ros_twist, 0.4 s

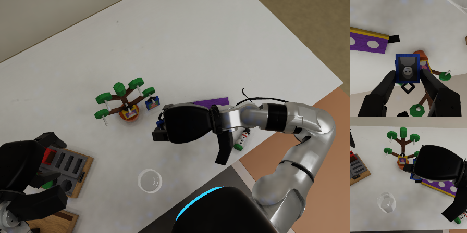R 293 -56 135, 60 12 -79, 1 99 16, 42, tips -4 73 146, 0 131 144, -47 55 75. L 348 217 180, -1 -21 -98, 74 -65 13, 55, tips 14 70 136, 15 140 133, 55 59 66. Camera 116 21 765, 28 -17 -95, -54 -84 -1

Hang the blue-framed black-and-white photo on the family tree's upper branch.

right_twist: {linear: {x: 0.066, y: 0.029, z: 0.056}, angular: {x: 0.21, y: -0.76, z: -0.01}}
right_gripper: {position: 0.035}
right_thumb: {thumb_x: 0.000, thumb_y: 0.000, thumb_z: 0.000}
right_index: {index_x: 0.000, index_y: 0.000, index_z: 0.000}
right_middle: {middle_x: 0.000, middle_y: 0.000, middle_z: 0.000}
left_twist: {linear: {x: 0.053, y: 0.047, z: -0.084}, angular: {x: 0.97, y: -0.77, z: -0.08}}
left_gripper: {position: 0.062}
left_thumb: {thumb_x: 0.000, thumb_y: 0.000, thumb_z: 0.000}
left_index: {index_x: 0.000, index_y: 0.000, index_z: 0.000}
left_middle: {middle_x: 0.000, middle_y: 0.000, middle_z: 0.000}
